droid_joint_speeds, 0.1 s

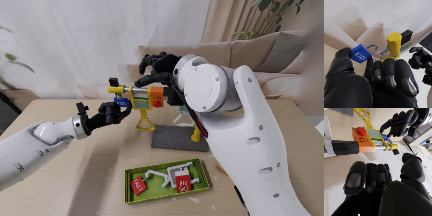R joints -61 -85 67 -106 -57 21 47, 534 51 361, 8 86 -50, -100 9 0, 44, tips -23 -122 204, -2 -180 209, -4 -123 119, -5 -129 104, 21 -117 96. L joints 51 -49 -32 -61 147 43 36, 601 165 213, 98 -14 -17, -10 -97 21, 52, tips -31 124 206, -6 184 200, -4 127 108, 4 136 94, 15 128 80. Camera 162 -9 622, 70 1 -72, 0 -100 -1

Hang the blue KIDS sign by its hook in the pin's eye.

[0.00, 0.00, 0.00, 0.00, 0.00, 0.00, 0.00, 0.47, 0.000, 0.000, 0.000, 0.000, 0.000, 0.000, 0.000, 0.000, 0.000, 0.000, 0.000, 0.000, 0.000, 0.000, 0.000, 0.01, 0.00, -0.03, 0.03, -0.01, 0.01, 0.04, 0.93, 0.000, 0.000, 0.000, 0.000, 0.000, 0.000, 0.000, 0.000, 0.000, 0.000, 0.000, 0.000, 0.000, 0.000, 0.000]
